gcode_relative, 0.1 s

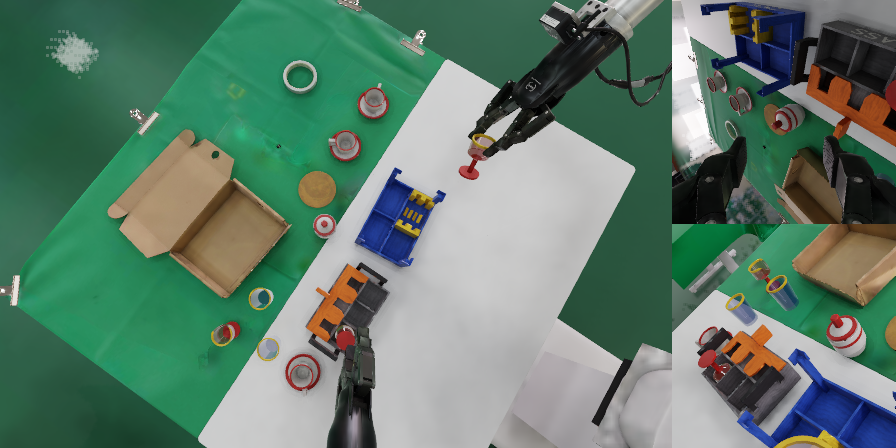R 304 -284 267, 18 78 -60, 65 -55 -52, 47. L 303 161 242, 32 -65 -69, -9 70 -71, 56. Camera 402 84 886, 8 -13 -99, -83 -55 0

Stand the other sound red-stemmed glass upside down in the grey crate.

T1 G91 G1 X-0.2 Y0.7 Z11.1 A2.1 B2.5 C-2.5 S32.0
T2 G91 G1 X0.4 Y-2.8 Z5.3 A-2.4 B3.0 C2.0 S58.4
